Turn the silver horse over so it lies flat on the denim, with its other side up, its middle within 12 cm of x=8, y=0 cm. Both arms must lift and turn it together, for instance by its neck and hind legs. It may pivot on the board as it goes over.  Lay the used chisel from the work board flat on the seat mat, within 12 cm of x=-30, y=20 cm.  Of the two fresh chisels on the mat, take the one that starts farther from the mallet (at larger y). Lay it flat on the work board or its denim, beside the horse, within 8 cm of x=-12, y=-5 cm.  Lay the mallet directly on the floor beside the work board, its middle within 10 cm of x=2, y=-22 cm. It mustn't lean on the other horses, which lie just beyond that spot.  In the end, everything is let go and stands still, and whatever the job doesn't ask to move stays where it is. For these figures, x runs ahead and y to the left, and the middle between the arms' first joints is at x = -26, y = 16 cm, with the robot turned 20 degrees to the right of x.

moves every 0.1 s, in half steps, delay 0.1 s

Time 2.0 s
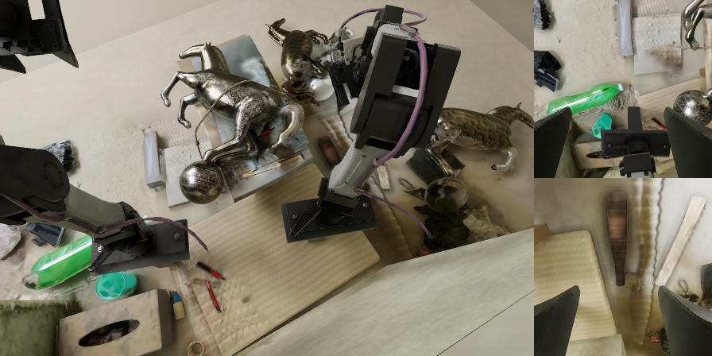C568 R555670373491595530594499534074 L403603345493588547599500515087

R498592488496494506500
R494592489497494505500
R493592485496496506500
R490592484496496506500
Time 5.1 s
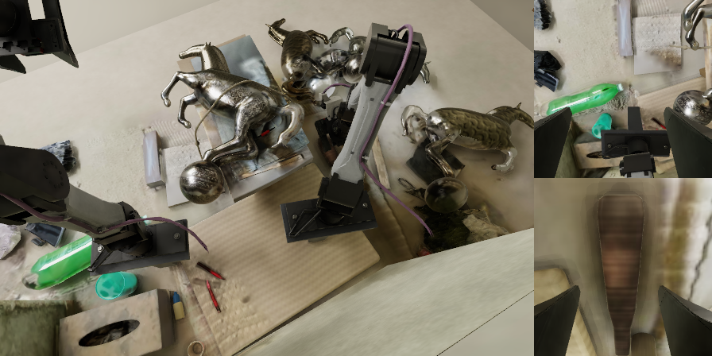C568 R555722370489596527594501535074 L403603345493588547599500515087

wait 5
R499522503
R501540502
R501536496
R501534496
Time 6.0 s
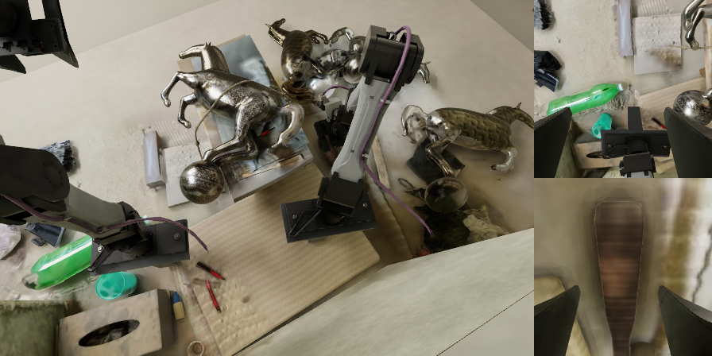C568 R554727370488595527594502535074 L403603345493588547599500515087

R504530505
R506532504
R503524497
R504520499
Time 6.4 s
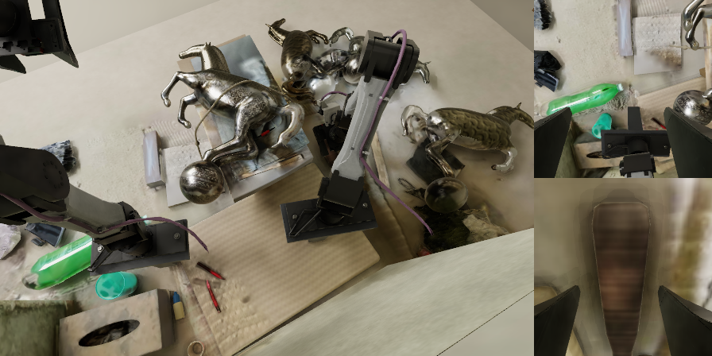C568 R554732370488595528594502535074 L403603345493588547599500515087

R505516503
R505518503
R504514501
R504516501
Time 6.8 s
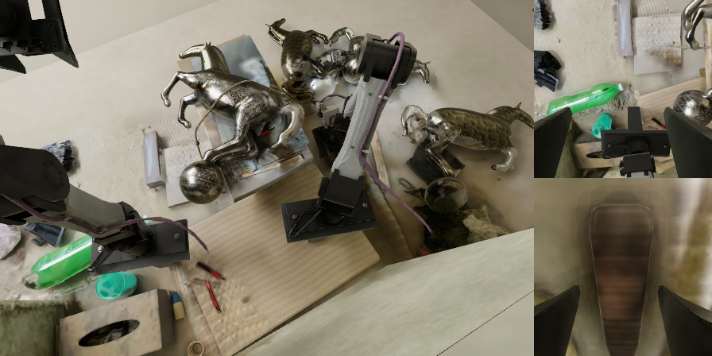C568 R554735370488595528594502535074 L403603345493588547599500515087

R504516501
R504512501
R504506499
hold
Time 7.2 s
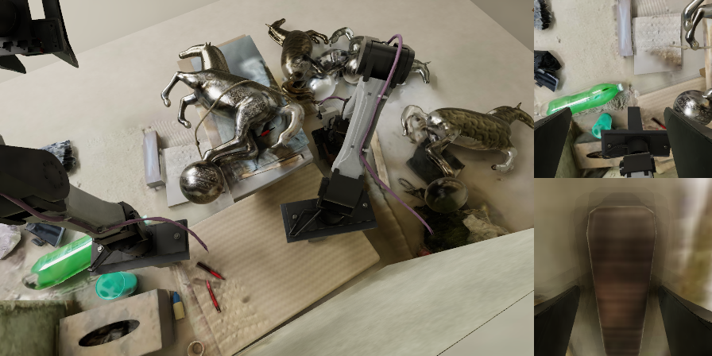C568 R554737370488595527594502535074 L403603345493588547599500515087

R503500501
R504500501
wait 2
R503500501500498500460
R502500499500498500460
R502500499500500500460
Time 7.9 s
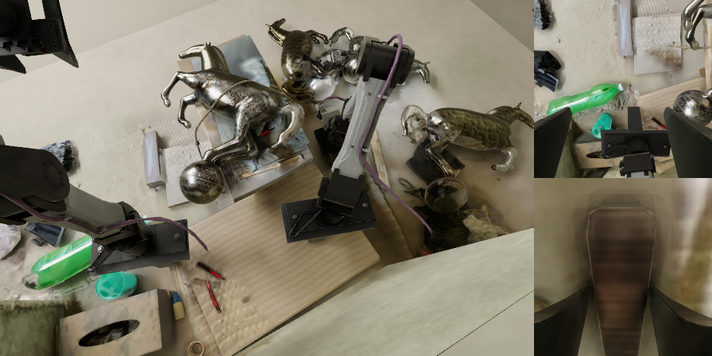C568 R555737371488595528593501536045 L403603345493588547599500515087

R499500498500500500460
R499500498500500500460
R501500497500500500460
R499468498
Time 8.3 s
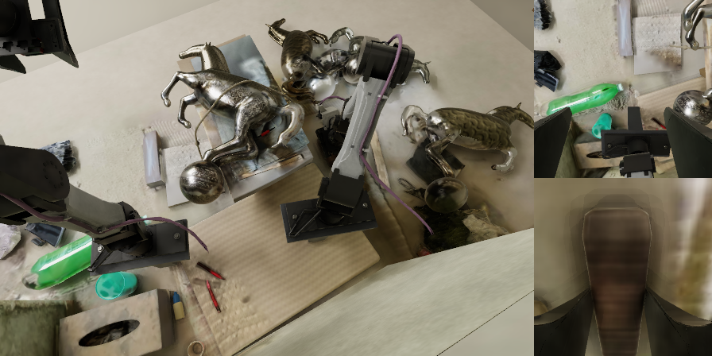C568 R554737371488595528593501536045 L403603345493588547599500515087

R497438499
R480426522502496499490
R465426554508494497490
R470448556509494497490
R463466561508496497490
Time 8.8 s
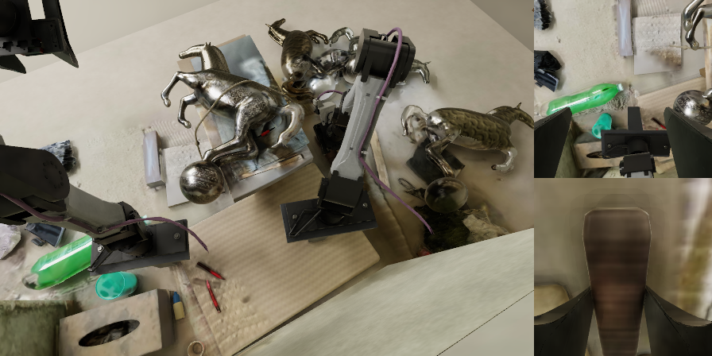C568 R550730372486596525592503540045 L403603345493588547599500515087

R460476564506498498490
R467478558505498496490
R461482560505498496490
R458488556501498496490
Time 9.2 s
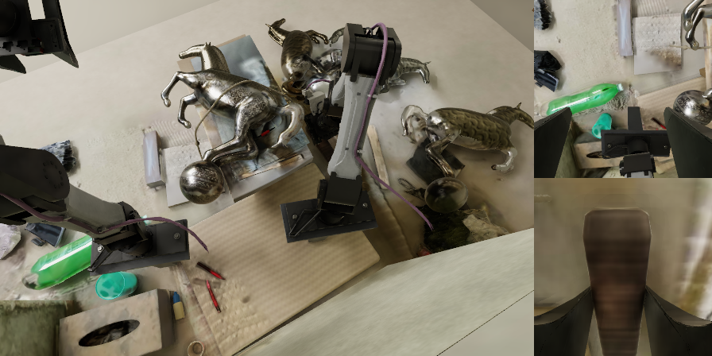C568 R543728380484595527589503545045 L403603345493588547599500515087

R464492544
R459496548501500497490
R456498546499500496490
R464500537
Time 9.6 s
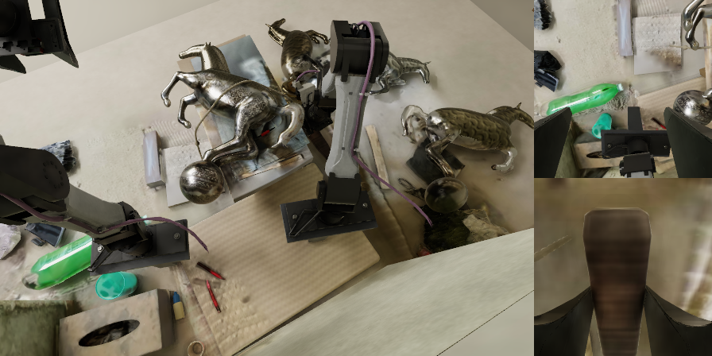C568 R536727388483595526588503548045 L403603345493588547599500515087

R460500545501498496490
R462502544499498496490
R465504541
R474514530
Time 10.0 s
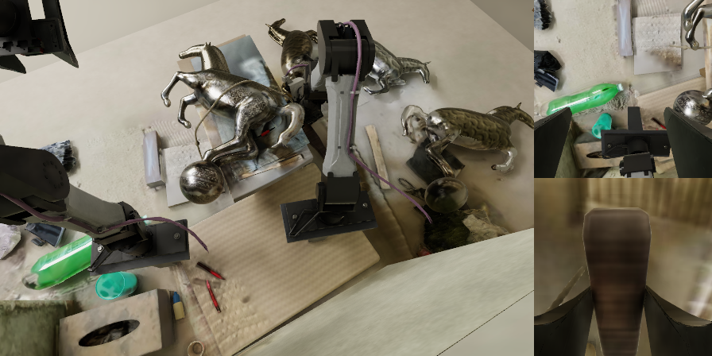C568 R528728396481595525585503552045 L403603345493588547599500515087

R487522519501502496490
R497528509501504496490
R499524509501504496490
R496514514503502495490
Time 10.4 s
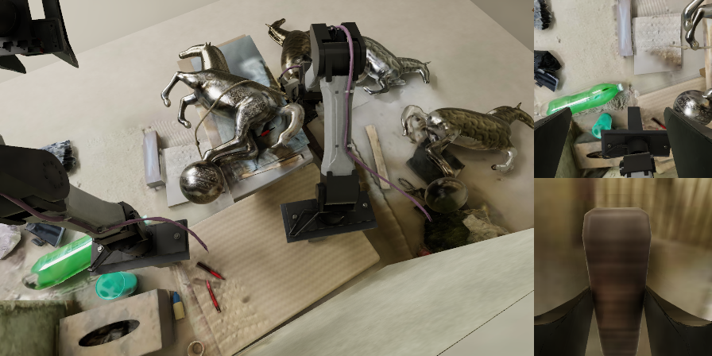C568 R526734396481595524585504552045 L403603345493588547599500515087

R496510518503502495490
R496506518504502494490
R499508515503504495490
R499508511
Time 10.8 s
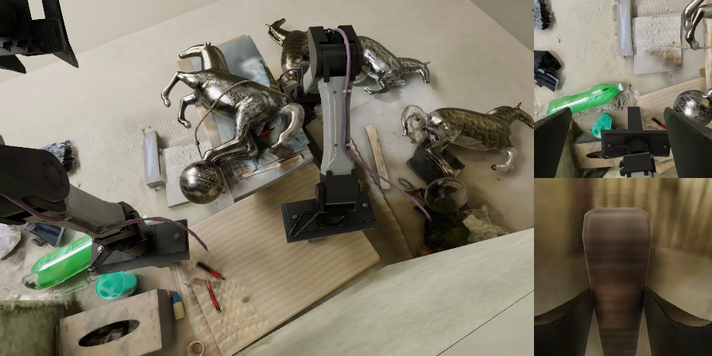C568 R525736397481595524585503553045 L403603345493588547599500515087

R499508511
R499504511
R499500511
R499500511
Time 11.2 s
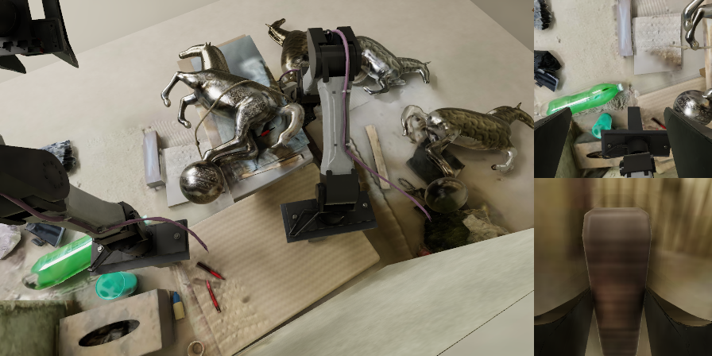C568 R526737397482595524585504552045 L403603345493588547599500515087

R499500511
R499500511
R499500511
R501500510
R501500510
R499500511
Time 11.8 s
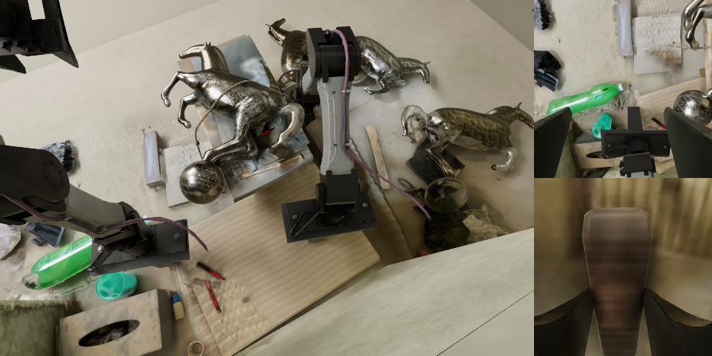C568 R525737397482596524585503552045 L403603345493588547599500515087

R499500511503502497514 L509514503501496491464
R501500510503502497513 L519528506505494484464
R503470509503500497511 L525532506506492479479
R504440501501498496500 L530522501508492478500
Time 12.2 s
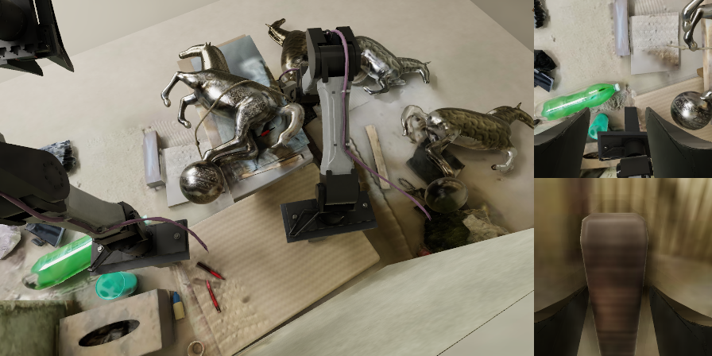C568 R525737398482595525585502552057 L404607347496589546599497516051

R508412497503496495500 L527512499512492479500
R506410511507496496500 L523504499511494484500
R511404515511490494500 L521504499509494484500
R519406500508486491500 L520508502509492484500
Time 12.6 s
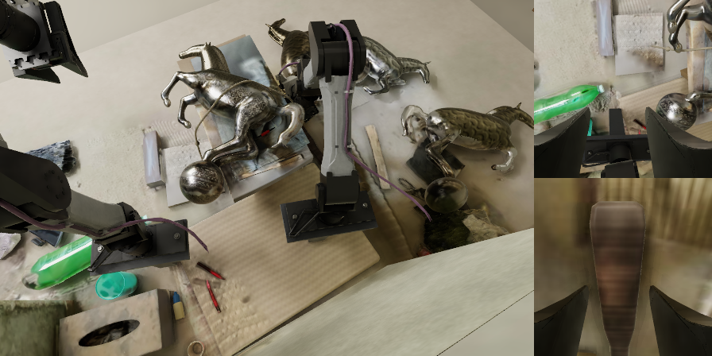C568 R526728398483596524585502553057 L407611347502588547598488518051

R525402487504484488500 L520514502509490482500
R524418496507486489500 L516508499508492485500
R527414497509484489500 L518506498509492482500
R530412488504482488500 L517508501511492482500
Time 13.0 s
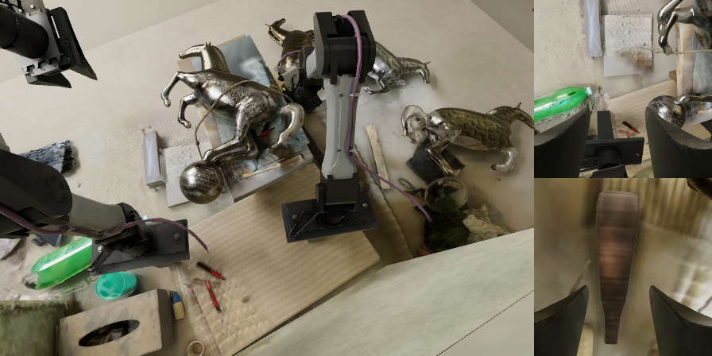C568 R527716397484596524581498559057 L410615348507587549596481521051

R535402484506480485500 L519512500511490482500
R533418497509484489500 L516506499508492485500
R534416495509484489500 L518506498507492483500
R537416483504484488500 L518508502509492482500
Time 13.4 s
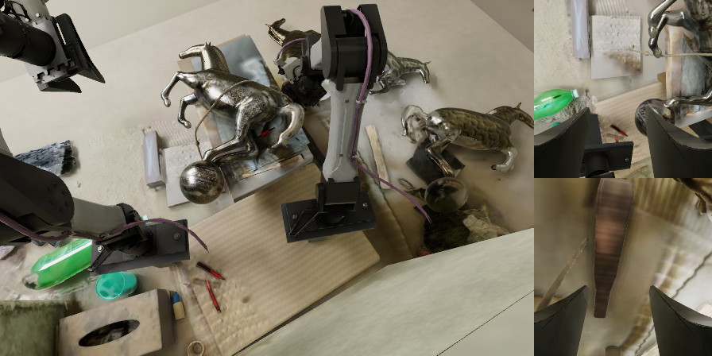C568 R530703396486596524574494567057 L412618349512585551593473524051

R538404481506480485500 L520512502510490480500
R534420493509484489500 L516506499509492484500
R533420491508484487500 L516506499507492483500
R534420482504482486500 L517508501509492482500
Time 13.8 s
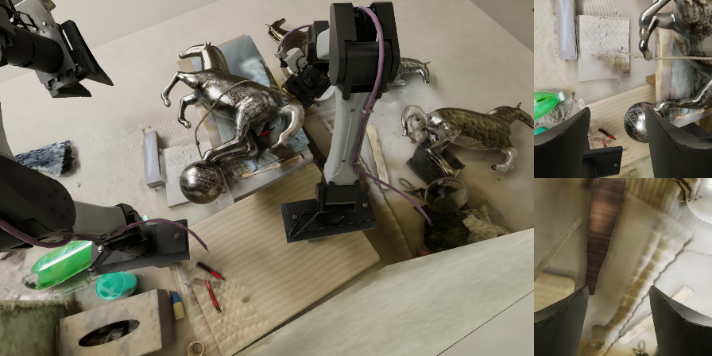C568 R533692394488596524568490573057 L415621349516583553590466526051

R536406482506480485500 L520512502508490480500
R533416497511484488500 L516506499508492485500
R526412496513482487500 L517506501509492482500
R521410487512478485500 L518510502511492482500
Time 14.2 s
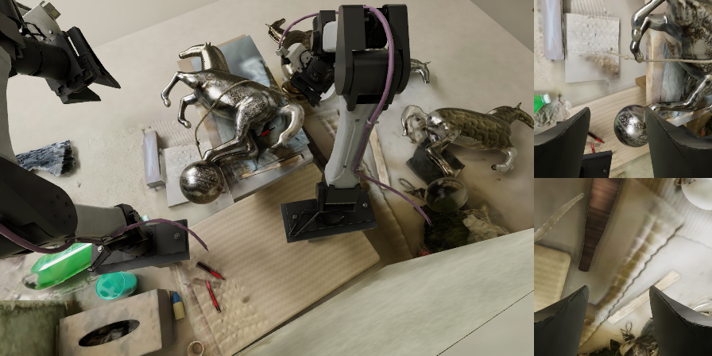C568 R536682390491597522560488579057 L417625350520581555587459528051

R515402482511476484500 L522514501508492478500
R505402477514466480500 L526518502509490476500
R495410468515460476500 L528522503509488472500
R479420456514452474500 L530524502509488470500
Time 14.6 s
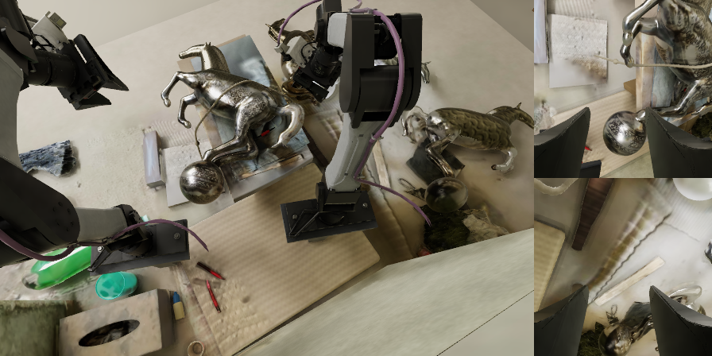C568 R536668386494597526548480586057 L420630351525577559582451530051

R473432439509452472500 L532524502508488468500
R488460451505466477500 L523512501506490475500
R488462451505466477500 L525512500506490475500
R485458442504464473500 L527516504511488475500
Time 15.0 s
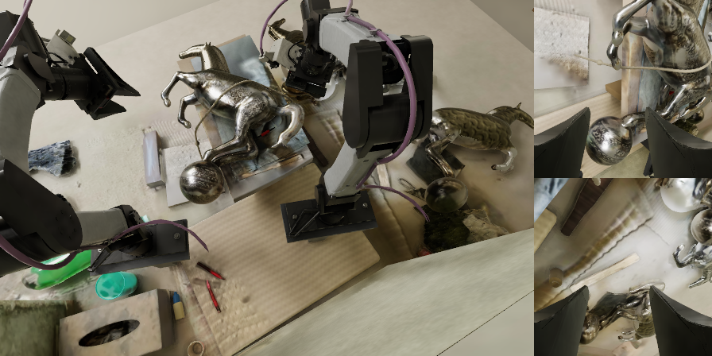C568 R531659380498595530526472592057 L423635352531572562574441532051

R487464449503470478500 L523512499508490478500
R487458454508468478500 L527514497504492475500
R485458444506466475500 L531516504508492474500
R490468451504472480500 L527512499505494477500
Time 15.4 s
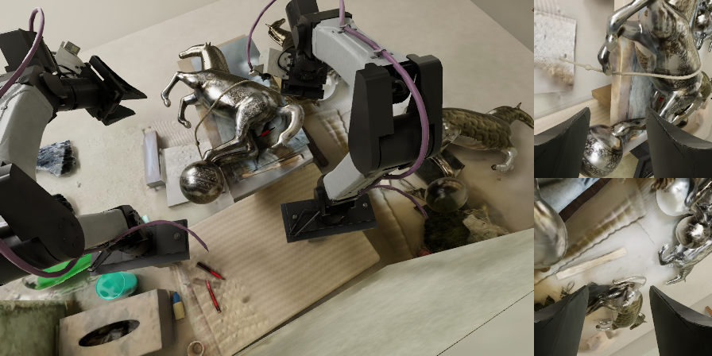C568 R527653373501595531508469595057 L426639353533567566567434534051

R488472451508470478500 L530514496504494473500
R485480444506466475500 L533514504508492474500
R480488435505458471500 L539522502507492470500
R485492444509458470500 L544524498504492467500
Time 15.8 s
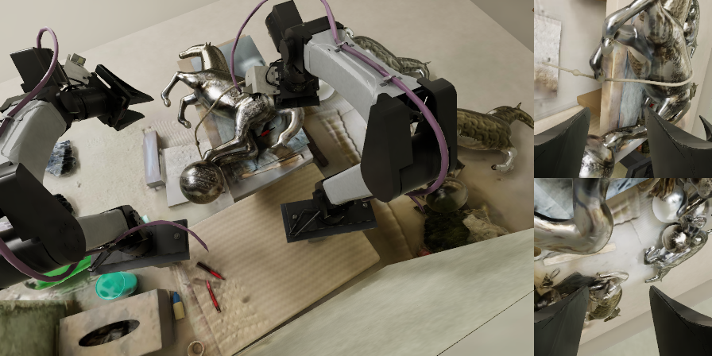C568 R520649364503594535483466593057 L429645355537560571557425534051

R494504449509458470500 L546524497505492465500
R496512451508458468500 L546522497505492465500
R497518454510456467500 L547522495503492465500
R496524457510456467500 L545522495501492464500
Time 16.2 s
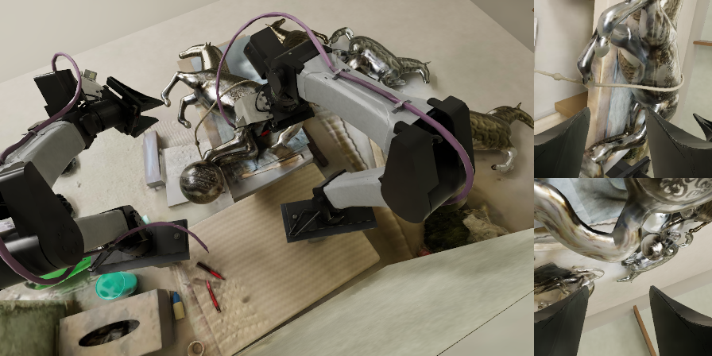C568 R515651355506592539457467584057 L434650356540551576544416532051

R498524463511458469500 L542524494499492465500
R500522468510464473500 L538526494495492468500
R502516476511470477500 L533526491495494472500
R508508485509482484500 L523516492493496479500
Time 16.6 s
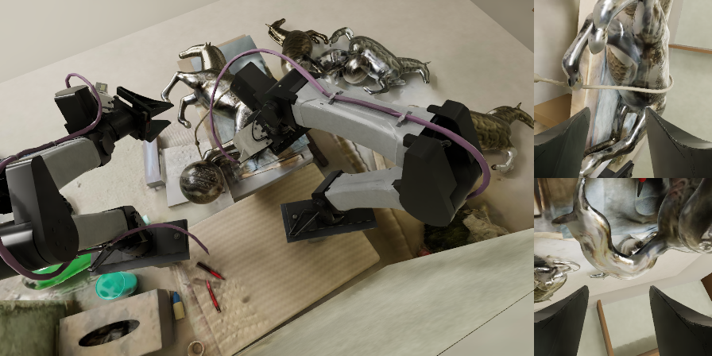C568 R512655349508590543436472571057 L439654356543542580532410530051

R509506489508486487500 L519514494494498483500
R509508489508486487500 L518510498497498486500
R508510487506486487500 L518512496497498486500
R508510487506486487500 L517514494497498486500
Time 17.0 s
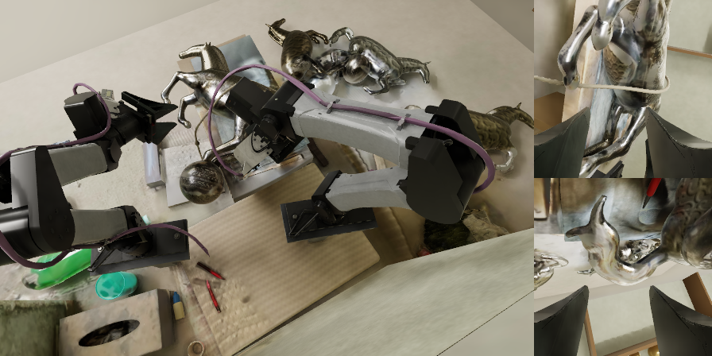C568 R511657347509589545429474565057 L441655356545540580525408531051

R506508487507486489500 L516514497498498488500
R506508487506486487500 L515516495496498489500
R509506490507488489500 L513514496497498491500
R513504496506492492500 L507508496496498493500
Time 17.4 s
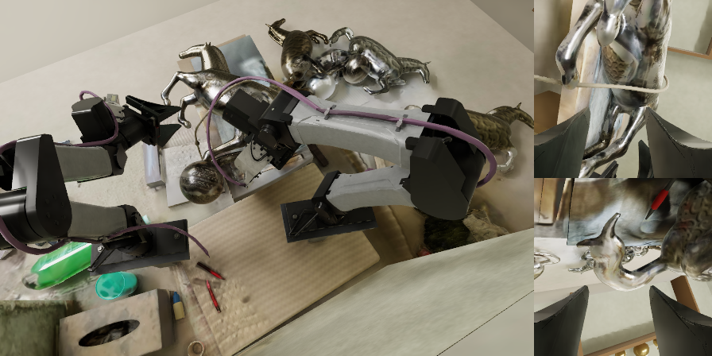C568 R510658345509588547424476560057 L443657356546537581520407531051

R515502499506496494500 L503504497
R513500500504498494500 L503502497
R515500499504498494500 L503502497
R514500497504498494500 L503502497
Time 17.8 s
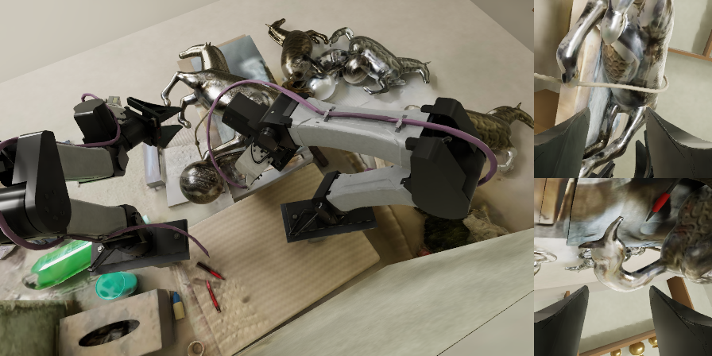C568 R510658345509588547423476559057 L443657356546537581519407532051

R514500497504498494500 L503502497
R514500497504498494500 L503502497
R515500499504498494500 L503502497
R515500499504498494500
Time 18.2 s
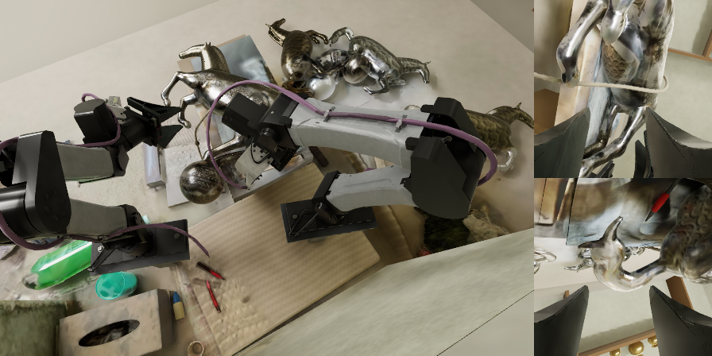C568 R510658345509587548423476559057 L443657356546537581518407532051

R512500498
R510500499
R510500499
R510500499
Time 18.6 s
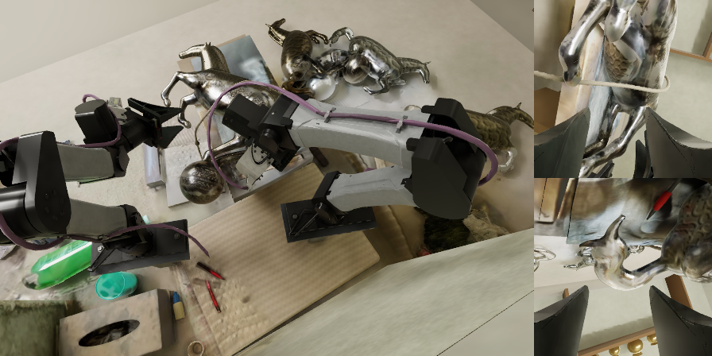C568 R510658345509587548422476558057 L443658356546537581518407533051

R510502499
R510502499
R510502499
R510500499
R510500499
R508500499
R508500499
R506500498
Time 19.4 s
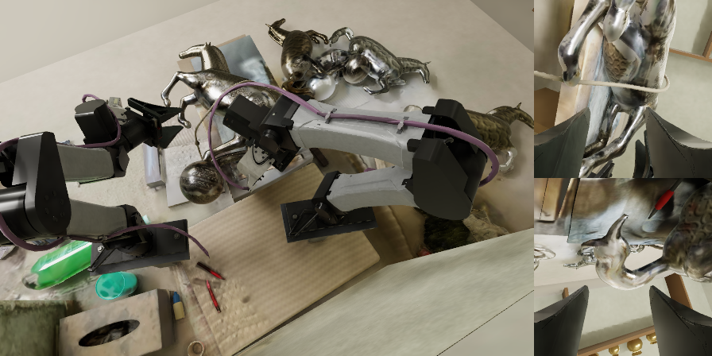C568 R511658345510587549422476558057 L443658356546537581518407532051

R506500498
R506500498
R506500500
R506500500
R509514501507498508495
R510530505514496516495
R514538510516496516500
R514540516515494512500
R515536520510496505500
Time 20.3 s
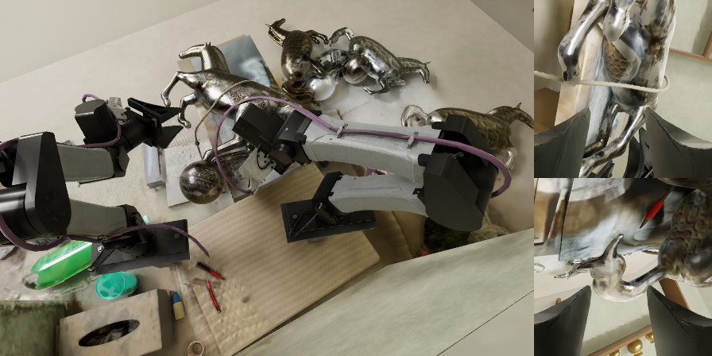C568 R510663347498583556424462553053 L443658356546537581518407532051

R514532516505496503500
R509526514503496501500
R506520506
R506518504
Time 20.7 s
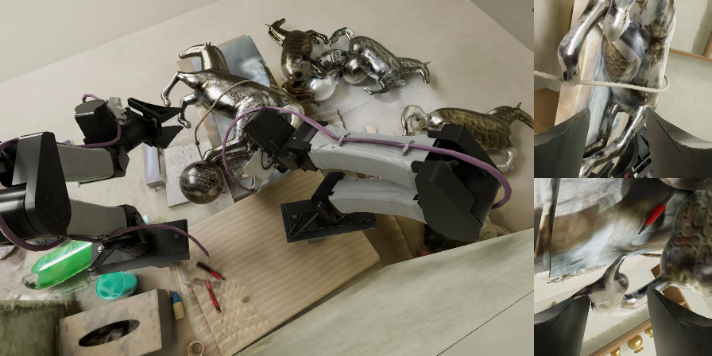C568 R511667350495579561426456550053 L443658356546537581518407532051

R504520505498498501500
R504522507
R506526506498498501500
R506526506498498501500
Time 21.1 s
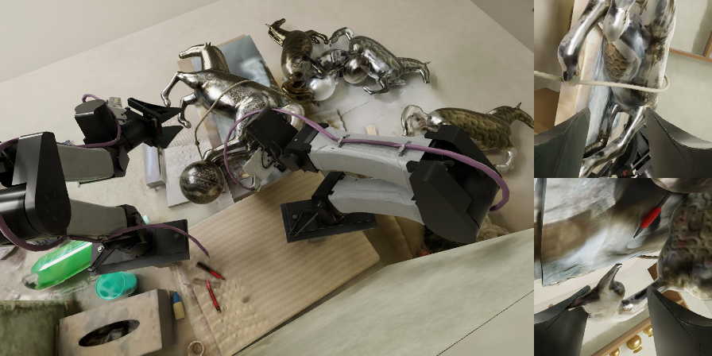C568 R510668352492577563426453548053 L443658356546537581518407532051

R507520502
R508516497
R506510498
R506508498
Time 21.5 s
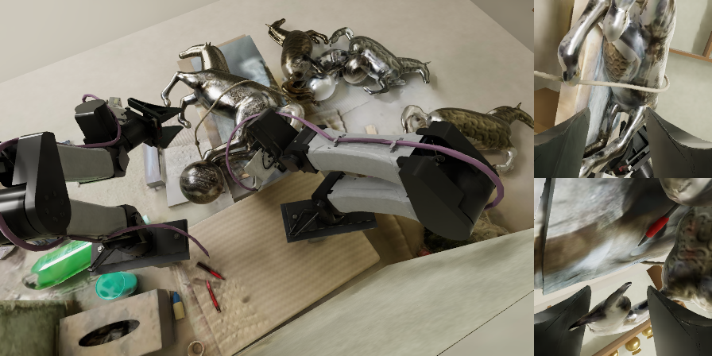C568 R510670353492578563425454548053 L443658356546537581518407532051

R506508498
R506508498
R506508498
R506508498
R506508498
R506508498
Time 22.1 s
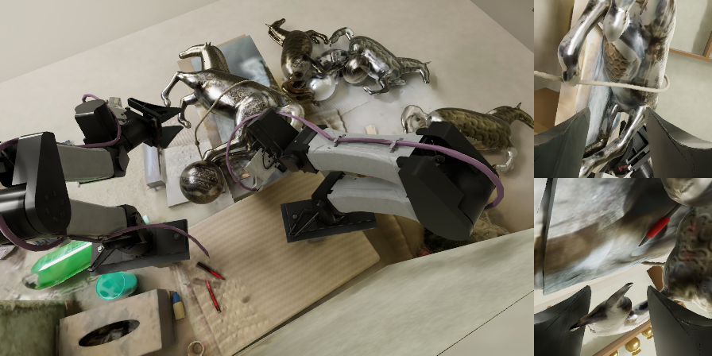C568 R511671353492578562425454548053 L443658356546537581518407532051

R504506499
hold
hold
hold
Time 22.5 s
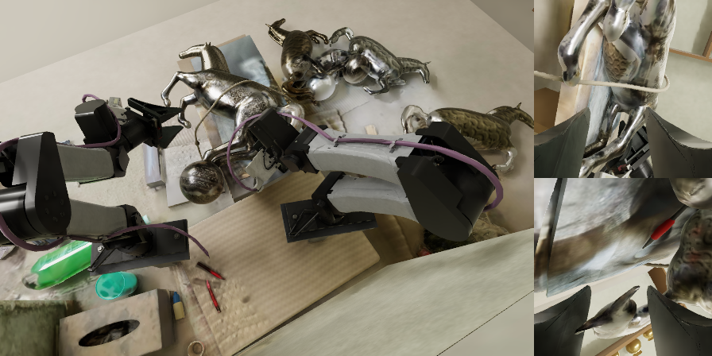C568 R511671353492578562425454549053 L443658356546537581518407532051

R500500500500500500460 L501502502
R500500500500500500460 L501502504
R500500500500500500465 L501504504
R498498501501500502469 L501504504
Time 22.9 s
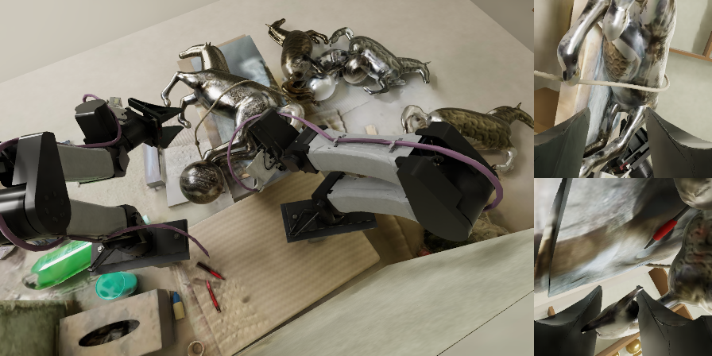C568 R511672353492579561425455549032 L444658356546537580518407532051

R498498501501500502469 L500506506
R498498501501500502469 L500508506
R501494502491504510490 L500510506
R501490504480506515490 L500508506
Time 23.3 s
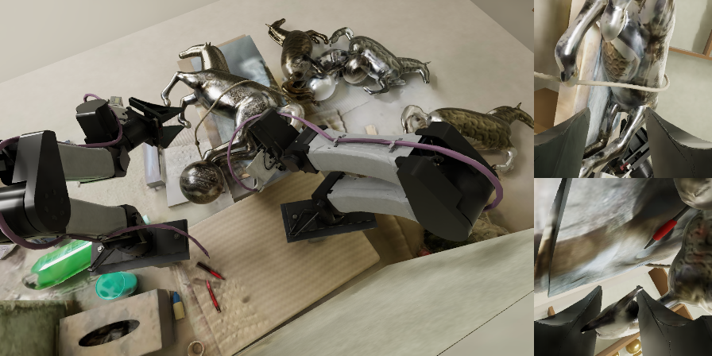C568 R511672352491579561426454549032 L444658356547537581519407532051

R500484506473508522490 L500508506
R499476509470512525490 L501508508
R500468513473516526490 L501510508
R501464516474522528490 L499510509
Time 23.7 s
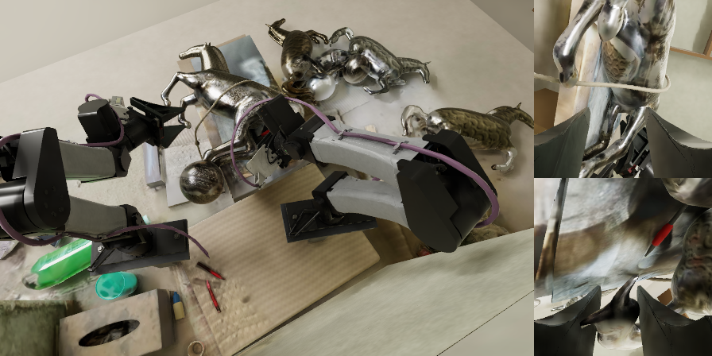C568 R510672351482588545428458554033 L445658356547537580519407531051

R504464520472528529490 L498508507
R506464519470532531490 L499508509
R503468516479532526490 L509514527
R503470514490532520490 L519524544
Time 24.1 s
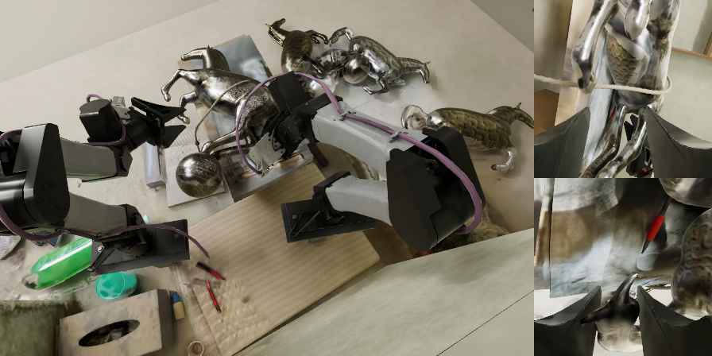C568 R511670352476592531431461561033 L445659357547536580519407531051

R504472513494532515490 L522526554
R507472515496534514490 L516516560500494500500
R507472515496534514490 L511508558504492501500
R507474515496534512490 L503504546502494499500
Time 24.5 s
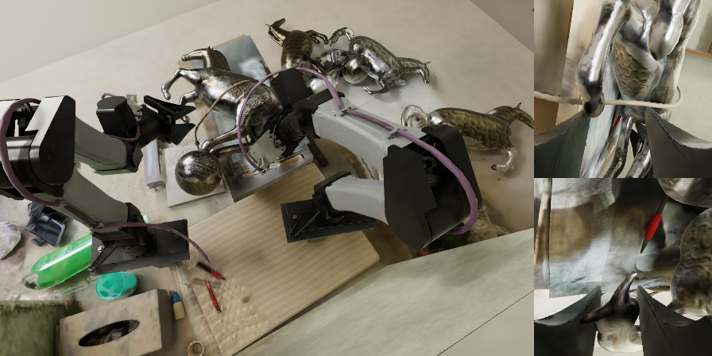C568 R511670352475592530431461561033 L450664363548538579520407532051

R507474515498534511490 L501504540500494500500
R507474515498534511490 L501502540
R507474515498534511490 L504504537
R507474515498534511490 L503504535
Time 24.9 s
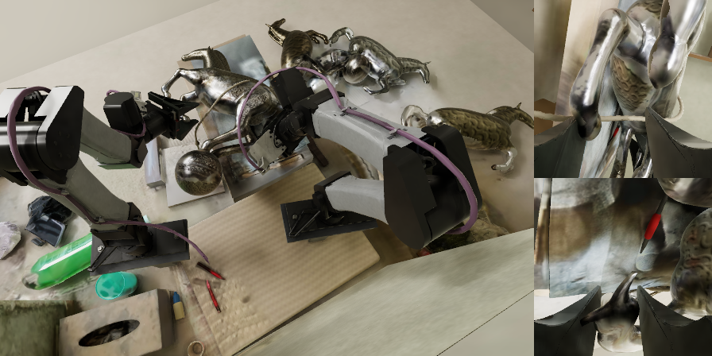C568 R511670352475592530431461561033 L451666366547539579519408534051

R507474515498534511490 L503500535
R507474515498534511490 L504500537
R507474515498534511490 L504500537
R509478514498534511490 L502500531
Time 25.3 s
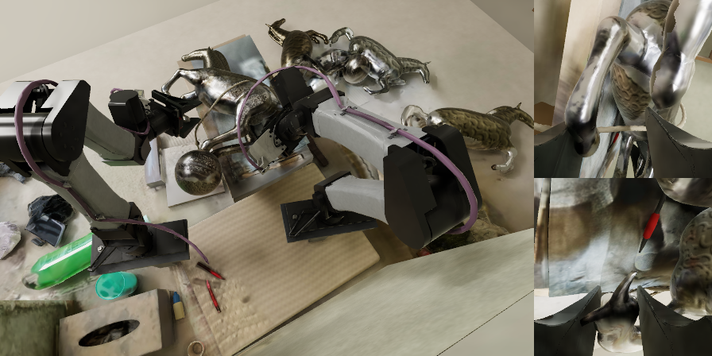C568 R510669352474592530431461561033 L452666368547539579519408534051

R510484509498532511490 L500498525
R511490509497532509490 L497494522
R511490509499532509490 L497494522
R511490509499532509490 L497494522
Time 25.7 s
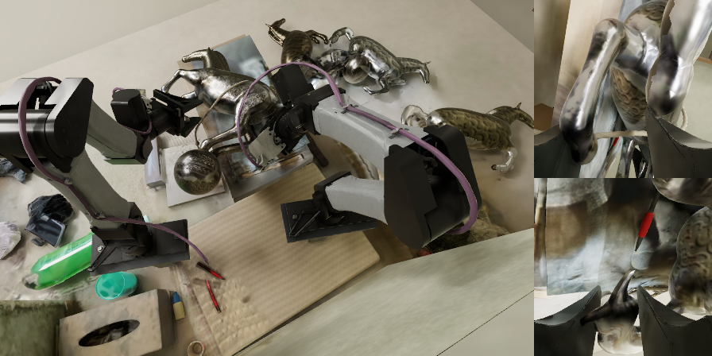C568 R510668352473592529432461562034 L453667369547539579519408534051

R511490509498532507490 L497494522
R513490508498532507490 L497494522
R513490508499532509490 L497494522
R511490509499532509490 L498494518
R511490509498532507490 L498492513
R513490508498532507490 L499492509
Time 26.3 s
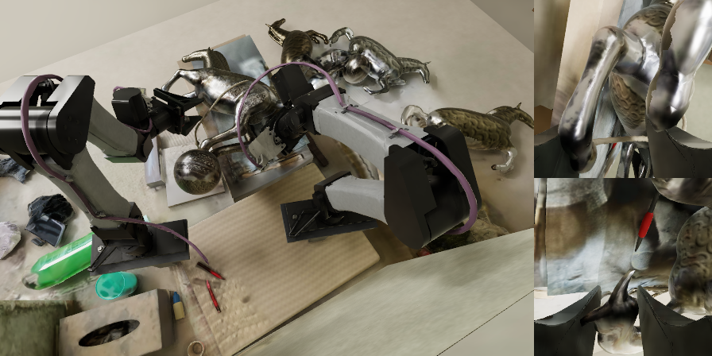C568 R510668352473592529432461562034 L453667370547539579519408534051

R513490508498532507490 L499492509
R511490509498532507490 L499492509
R513490508498532507490 L499492509504500501460
R513490508498532507490 L499492509504500501460
R514490510500528506490 L501484510508500499465
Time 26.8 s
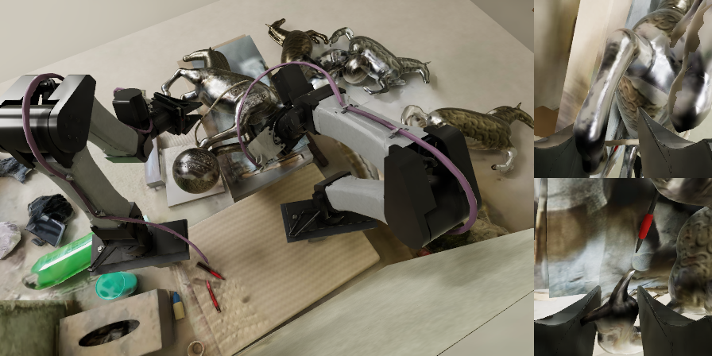C568 R509668351472592527435461565034 L452670370544542579519409538016

R516486516504524501490 L505472509512504498484
R516486516504524501490 L505474509510504499484
R516486516504524501490 L505474509510504499484
R516486516504524501490 L505474509512504498490
R516486516504524501490 L505474509512504498490
R516486516504524501490 L505474509510504499490
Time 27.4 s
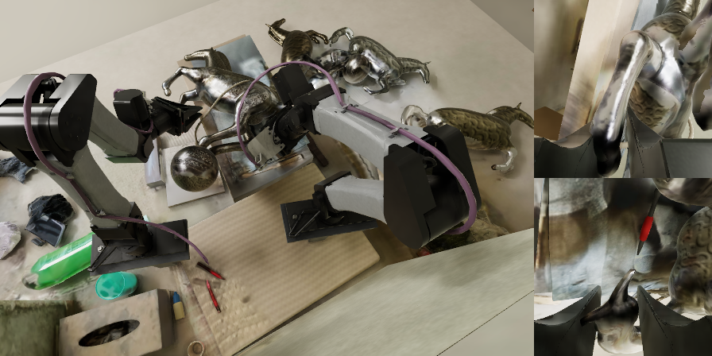C568 R509668351471592527435461565034 L452670370544542580519409537016

R516486516504524501490 L505474509509504497490
R505478521506522506490 L493454523515496499490
R492468526508518512490 L481434538519490500490
R486462528509516514490 L469420551523484501490
R479458530511514515490 L461404560528480501490
